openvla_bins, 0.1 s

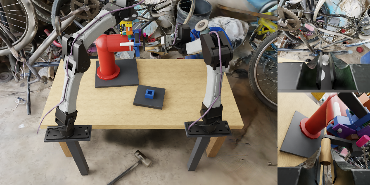R 59 -233 1222, -100 7 3, -7 -100 -1, 17. L -75 -434 1132, -16 -62 77, 99 -13 9, 15. Camera 1402, 0 -66 -75

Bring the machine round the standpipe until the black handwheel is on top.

128 128 128 128 128 128 0 128 128 128 128 128 128 0
